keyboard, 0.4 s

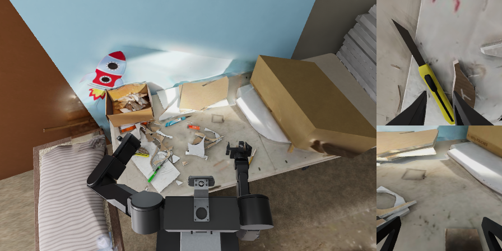R 268 1253 547, 2 36 93, 100 -1 -2, 99. L -360 1307 526, 1 100 1, 53 -1 85, 31. Camera 1355, -2 88 48, 100 2 0

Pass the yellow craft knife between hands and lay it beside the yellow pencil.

R> x1 L> w1
